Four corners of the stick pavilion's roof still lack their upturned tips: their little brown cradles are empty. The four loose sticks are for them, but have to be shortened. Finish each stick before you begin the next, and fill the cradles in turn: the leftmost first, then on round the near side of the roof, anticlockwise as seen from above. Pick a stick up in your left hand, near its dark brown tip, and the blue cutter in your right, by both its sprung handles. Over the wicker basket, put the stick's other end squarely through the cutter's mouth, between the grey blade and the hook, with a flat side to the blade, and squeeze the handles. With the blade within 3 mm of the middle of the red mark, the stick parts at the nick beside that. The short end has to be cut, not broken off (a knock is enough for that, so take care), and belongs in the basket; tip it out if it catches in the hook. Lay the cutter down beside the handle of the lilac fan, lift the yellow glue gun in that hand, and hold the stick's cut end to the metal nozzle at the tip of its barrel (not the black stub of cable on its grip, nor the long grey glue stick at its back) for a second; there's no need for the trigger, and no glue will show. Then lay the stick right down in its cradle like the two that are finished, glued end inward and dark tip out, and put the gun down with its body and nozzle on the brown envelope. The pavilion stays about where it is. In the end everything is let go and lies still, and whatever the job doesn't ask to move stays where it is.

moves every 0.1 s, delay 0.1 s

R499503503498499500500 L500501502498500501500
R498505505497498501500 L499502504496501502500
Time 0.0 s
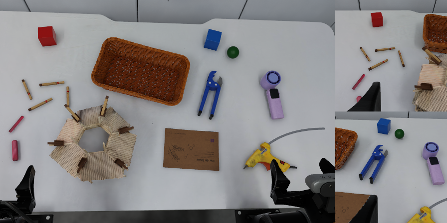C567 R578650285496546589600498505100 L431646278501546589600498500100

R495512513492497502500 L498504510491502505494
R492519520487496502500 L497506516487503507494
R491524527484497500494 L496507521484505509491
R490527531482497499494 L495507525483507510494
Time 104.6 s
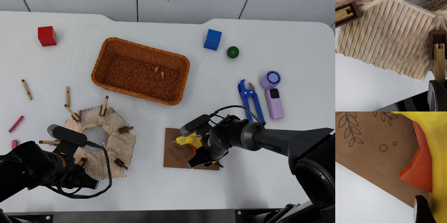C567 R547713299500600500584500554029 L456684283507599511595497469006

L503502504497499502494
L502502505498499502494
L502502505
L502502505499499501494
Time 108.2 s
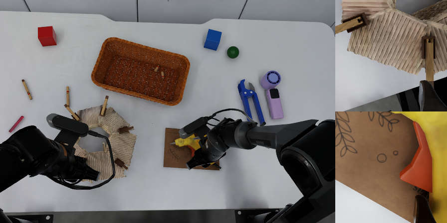C567 R547719299500600501584500554029 L457675285503600509596500470022

R501501498 L500498495
R501501499 L500498495
L500498496
L500499498
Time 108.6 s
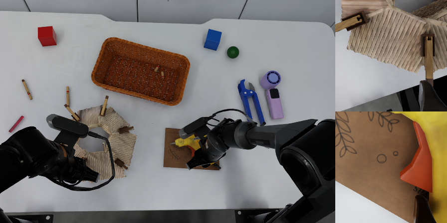C567 R547719299500600501584500554029 L457675285502600508595500470022

hold
hold
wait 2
R500501499499500500522 L500497502501499498500
R500501499499500500522 L500494504503498497500
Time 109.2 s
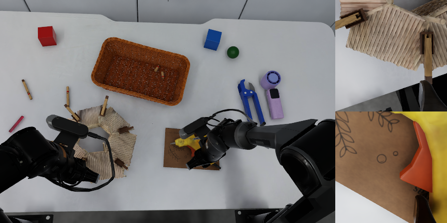C567 R547719299500600501584500554032 L457674284503600508595499470022

R500494499499500500517 L500485511507496494500
R500488499 L500478518510495492500
R502477503501501501500 L498470527513493490500
R504467507503502501500 L497465534515491489500
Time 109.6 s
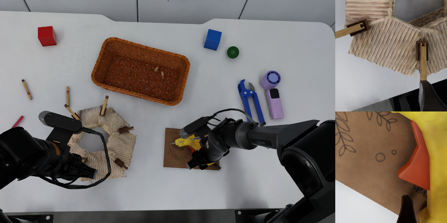C567 R547718299500600501584500554049 L457669287509598516596495474022

R508467513506503501500 L496467538514491491500
R510471519508504501500 L497471541512491493500
R511476522509505501500 L497476539510492494500
R515481527511506501500 L495484541507492496500
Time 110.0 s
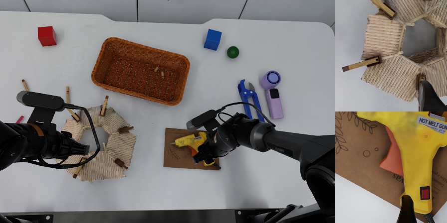C567 R550709304498600508587498550049 L454656300516593533598489484022

R519484531513507501500 L494492544505492499500
R520486532514507501500 L493497544503492500500
R522488533515507501506 L491505544501492501505
R524489533515507501506 L489511544499493502505
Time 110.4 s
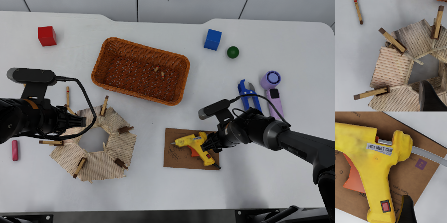C567 R556706312499598519590493542051 L452654311514592537599489492023

R525489532515507501500 L489515543498493503500
R527489532515507502500 L489521541496494503500
R528489531515508502500 L488526538495495503500
R530490531515508502500 L486530537494495503500
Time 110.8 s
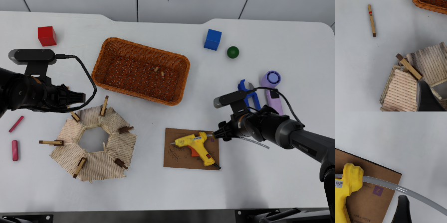C567 R567704323500594534595489530055 L448660325507594532600492501026

R532492530515508502505 L486533534494496503500
R533494528514507503505 L487535532494496502500
R534497526513507504500 L487537530494496502500
R522498517509504503500 L491526521496497502500
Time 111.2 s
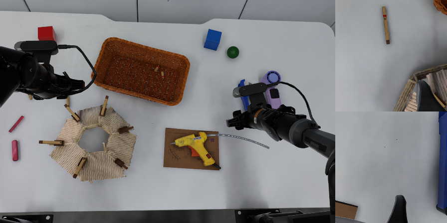C567 R578703332502588548598488518059 L443671334503597524600495506026

R519500514507503503500 L491527519496498501500
R520502512506503504500 L489531521495498501500
R525503513507504505500 L487538524494498502500
R517501510505502504500 L490529517496498502500
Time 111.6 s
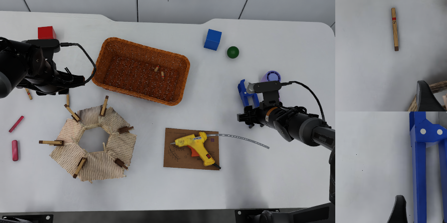C567 R584704336501585553599491513059 L441679339502598518600496508026

R510500508504501503500 L491530515496498501500
R508500507503500503500 L490532515496498501500
R507500508503500503500 L489536516496498501500
R506499508503501502500 L491529512497498501500
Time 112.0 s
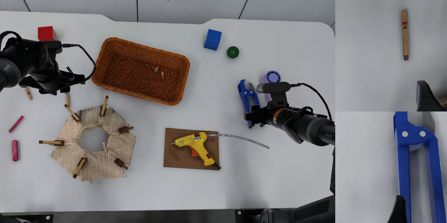C567 R589706337499583555599494511059 L438689343501599512599498511026

R503496508 L494525508498499501500
R502495508 L496523506498499501500
R501495508 L496522504
R501495508 L496520504
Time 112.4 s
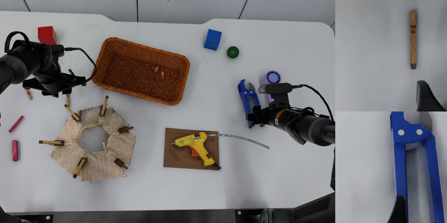C567 R590707337498583556599496510059 L437697345500600508599499512026

R501495507 L496517503
R501495507 L496515502499499501500
R500496506 L496514499
R500497505 L497514497
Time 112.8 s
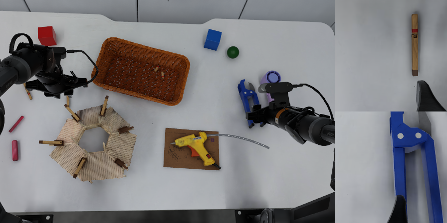C567 R590706338498583556599496510059 L437700346500600508599499512026

R500498503 L498514497
L498514497
L497512497
L497510497
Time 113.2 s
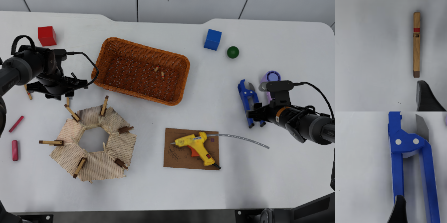C567 R590706339498582557599495510059 L437702345500600508599499513026

L497509497
L497508497
L497508498
L497508498
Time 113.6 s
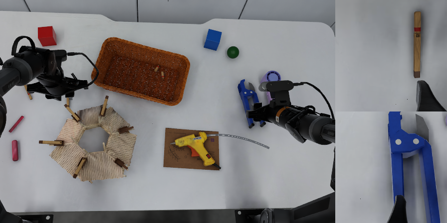C567 R590706339498582557599495510059 L437703345500600508599499513026

L497506498
L498504498
L499502500
L499501500
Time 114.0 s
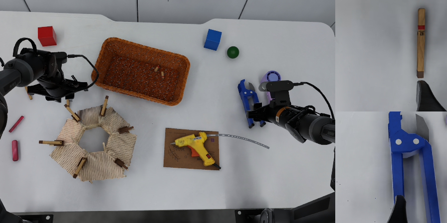C567 R590706339498582557599495510059 L437704345499600507599500513026

hold
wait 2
R498505505500499501500 L499505501
R495509510500498502500 L497511502500499500500
R492517517500497503500 L497519503
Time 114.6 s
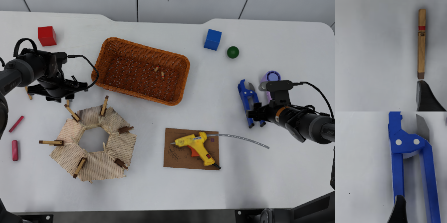C567 R590707340497582557599496510059 L437706345499600507599500513026

R490520520500496503500 L497522502500498499500
R490519520500496503500 L496521502
R492512514501498502500 L497514502
R494511511 L499510502
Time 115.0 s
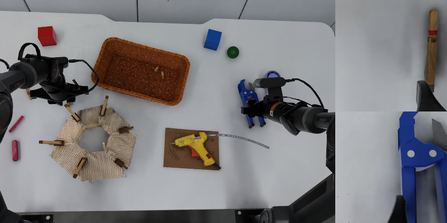C567 R587714346493583556599499514059 L436713345499600507599500514026

R496511508501499501500 L500508501
R497511508 L500507501
R497510507 L500507501
R497508506 L500506500
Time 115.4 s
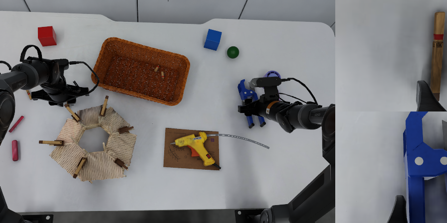C567 R586717348492582556599500514059 L436715346500600507599499514026

R497506505 L500505500
R497506504 L500504500
R498506504 L500505500
R498506504 L499505500
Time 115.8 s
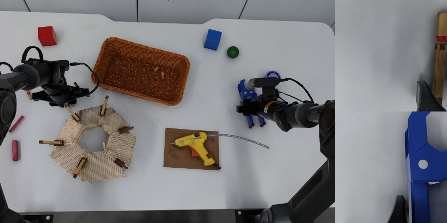C567 R586720349492583556599500514059 L436717346500600507599499514026

R498504504 L500503500
R498501503
R498500502
R498499502
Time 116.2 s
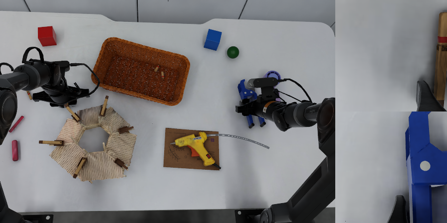C567 R586721350492582556599500514059 L436717346500600507599499514026

R498499501
R498499501
R498500501
hold
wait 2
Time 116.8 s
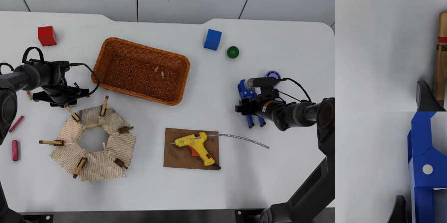C567 R585721350492582557599500514059 L436717346500600507599499514026

hold
R500500499500500501484 L500501500500499500474
R500500499500500501484 L499501500500499500474
R500500499500500500492 L500501500500499500488
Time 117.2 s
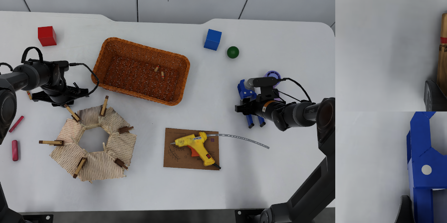C567 R585721350491582557599500515046 L435717346500600508599499515006

L502501499500500500495
L502501499500500500495
L501501499500500500495
R501494498 L501494499
R501488497501500500500 L501488499
R499474497503499500500 L505476500500498499495
